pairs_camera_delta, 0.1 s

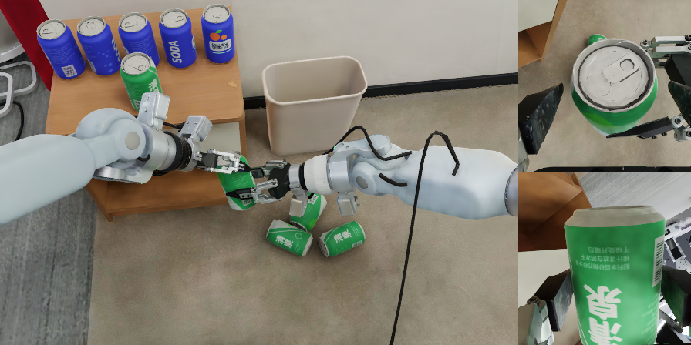R -49 25 954, -91 11 40, -28 56 -78, 65. L -55 -9 927, 56 14 82, 82 7 -57, 86. Camera 1193, 0 -51 -86

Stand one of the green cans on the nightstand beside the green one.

R: position x=+0 y=+0 z=+0 rotation rx=+0.0 ry=+0.1 rz=+0.1 grip=-41 | L: position x=+3 y=+2 z=+6 rotation rx=+0.0 ry=+0.0 rz=-0.6 grip=-41
